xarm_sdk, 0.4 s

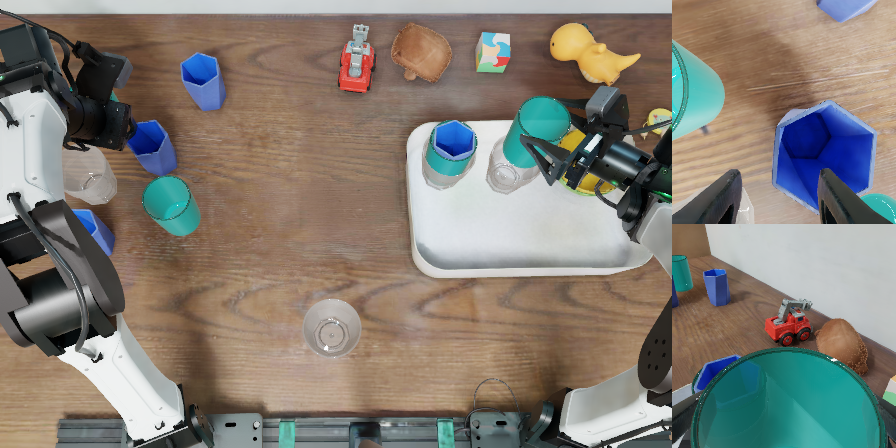R 425 -250 199, 63 75 -18, 77 -64 -1, 73. L 459 377 128, 38 -14 -92, -27 -96 3, 37. Camera 35 51 906, 32 -1 -95, -1 -100 1
right.set_servo_cartesian([424.5, -249.5, 198.5, -177.5, -79.9, 47.5])
right.set_gripper_position(673)
left.set_servo_cartesian([458.5, 377.2, 127.7, 178.0, -23.5, -14.8])
left.set_gripper_position(345)

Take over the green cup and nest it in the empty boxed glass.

right.set_servo_cartesian([425.4, -247.7, 141.3, -176.3, -79.7, 46.3])
right.set_gripper_position(555)
left.set_servo_cartesian([466.3, 377.5, 95.6, 177.8, -23.8, -18.4])
left.set_gripper_position(349)
